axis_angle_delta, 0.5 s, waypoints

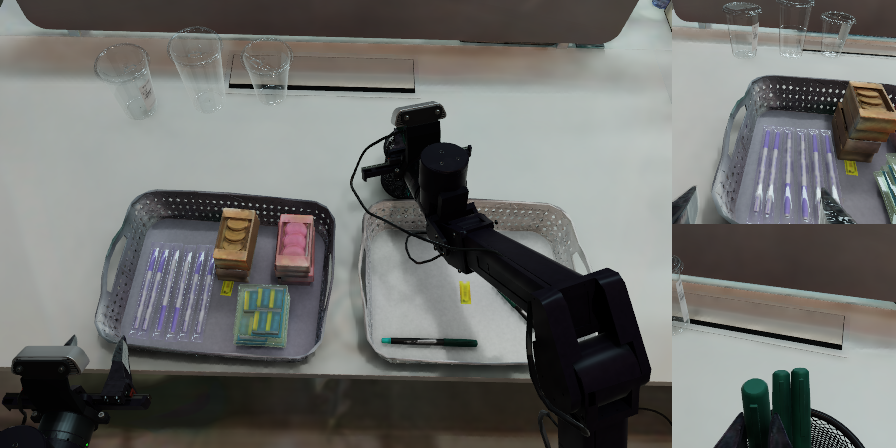R 599 -92 132, 93 26 -26, 27 -96 -1, 11. L 230 303 160, 97 0 -25, 1 -100 6, 61. Camera 16 5 870, 49 0 -87, 3 -100 1

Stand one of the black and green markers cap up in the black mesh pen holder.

right position: 0.0 0.1 -0.7; rotation: 0.14 -0.94 0.33 1.1; gripper: 2.4
left position: 0.0 0.0 0.0; rotation: -0.17 0.06 -0.98 0.1; gripper: 6.2
